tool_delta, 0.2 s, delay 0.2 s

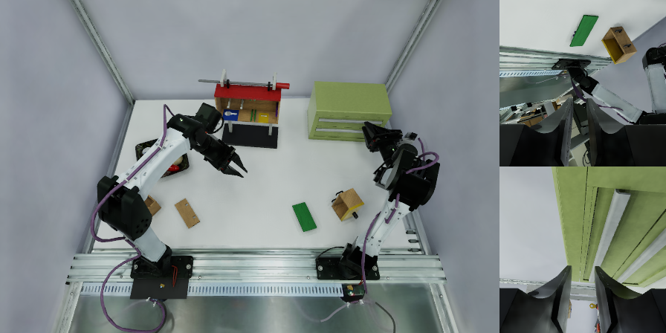R 432 798 648, -16 -7 98, 4 100 8, 27. L -37 732 423, 58 82 -2, 62 -42 67, 17. Camera 951, -1 86 51, 100 1 0

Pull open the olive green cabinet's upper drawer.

R494524495492498507501 L500500500500500500499
